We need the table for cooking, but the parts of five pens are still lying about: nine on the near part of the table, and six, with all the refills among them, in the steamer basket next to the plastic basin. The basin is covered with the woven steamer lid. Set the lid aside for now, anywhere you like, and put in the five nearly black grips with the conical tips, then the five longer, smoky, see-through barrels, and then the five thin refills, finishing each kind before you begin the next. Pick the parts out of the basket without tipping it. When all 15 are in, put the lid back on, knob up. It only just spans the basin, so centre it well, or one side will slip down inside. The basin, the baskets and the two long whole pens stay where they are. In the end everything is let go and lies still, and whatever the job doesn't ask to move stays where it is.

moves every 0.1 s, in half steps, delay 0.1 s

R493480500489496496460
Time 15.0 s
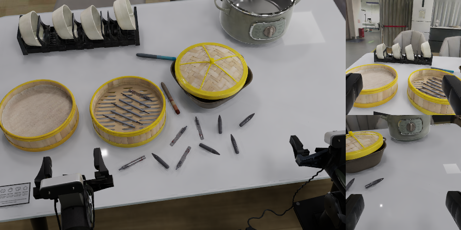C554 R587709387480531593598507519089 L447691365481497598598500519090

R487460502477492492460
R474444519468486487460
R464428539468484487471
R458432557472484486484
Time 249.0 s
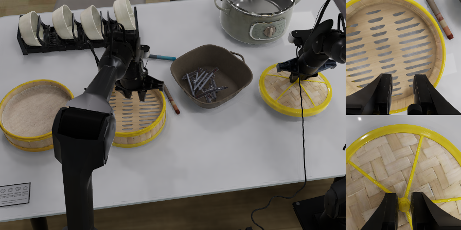C554 R592721448495594534599500514012 L477712422503598519598501478021

R471362512508486501490
R448392511507486502490
R428418511508486501490
R427442510508488501490
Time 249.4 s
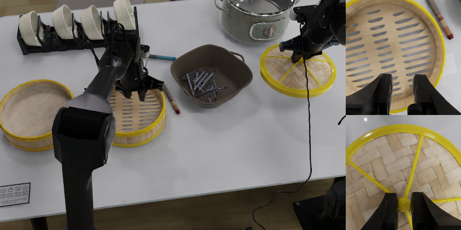C554 R588704450492594534598500521012 L477712422503598519598501478021

R424462512508490501490
R420476513507490502490
R425482514506492501490
R422484516508492501490
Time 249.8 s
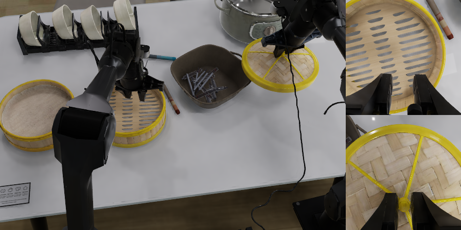C554 R575700451489594533596501528012 L477712422503598519598501478021

R418482517508490501490
R422482516508490501490
R421480515510490503490
R418480514510490503490
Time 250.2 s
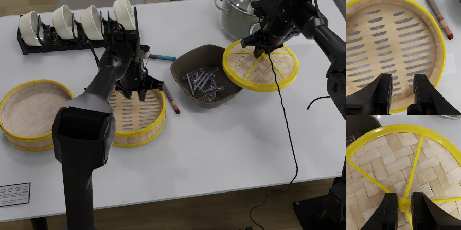C554 R561701452488594532594501534012 L477712422503598519598501478021

R422478516510492503490
R420478517510492503490
R418476514510490503490
R425474514510492503490
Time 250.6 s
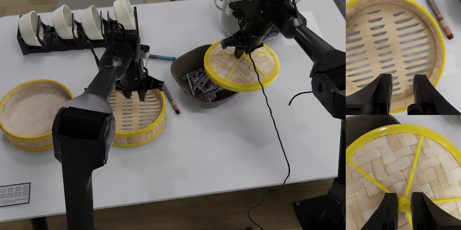C554 R548703453486594531592501539012 L477712422503598519598501478021

R431472512512490503490
R440470513512492503490
R448468514511492504490
R464466512511496504490
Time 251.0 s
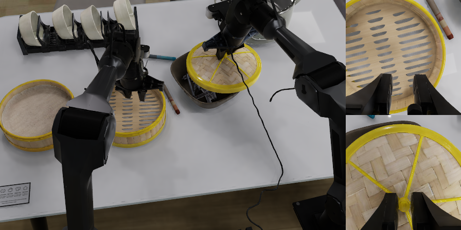C554 R536705454485594530589500545012 L477712422503598519598501478021

R473470510511496504490
R477470510512494506490
R478470511512494506490
R480468513514494505490
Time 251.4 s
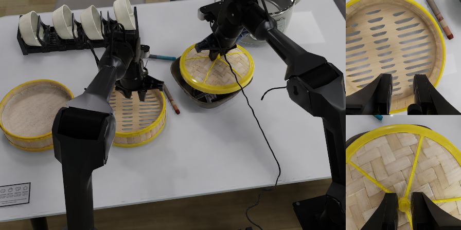C554 R532706454484595529588500547012 L477712422503598519598501478021

R478464511514494505490
R484466509513494508490
R490470510513492508490
R493474510513490508490
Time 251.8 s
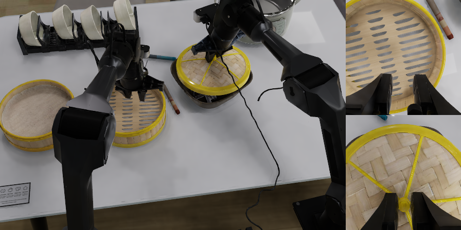C554 R530708454484595528587500549012 L477712422503598519598501478021

R493470510513492508490
R493464510513496508490
R496458511513498508490
R497458512513500508490
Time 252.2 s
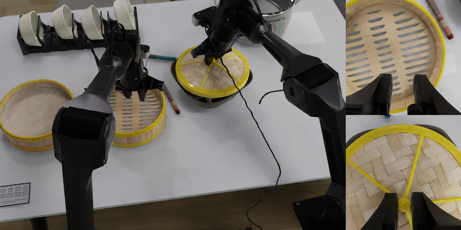C554 R529710454483595528585500552012 L477712422503598519598501478021

R496458511513500508490
R496458511513500508490
R497462510510500507490
R498470507509500506490
R501482504505500504490
